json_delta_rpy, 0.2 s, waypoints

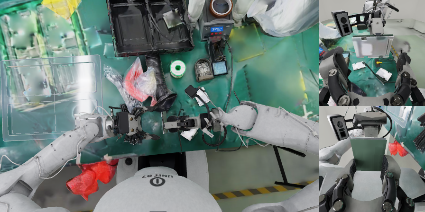R 242 -26 250, -9 99 -14, 1 -14 -99, 51. L 250 8 243, 9 -99 14, -100 -9 0, 93. Camera 287 -13 977, 3 2 -100, -1 -100 -2

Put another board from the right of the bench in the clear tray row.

{"right": {"position": {"x": 0.5, "y": 0.0, "z": -0.1}, "rotation": {"roll": 0.1, "pitch": 0.0, "yaw": -0.3}, "grip": 0.09}, "left": {"position": {"x": 0.5, "y": -7.3, "z": 2.3}, "rotation": {"roll": -0.2, "pitch": 0.0, "yaw": -0.1}, "grip": 0.78}}
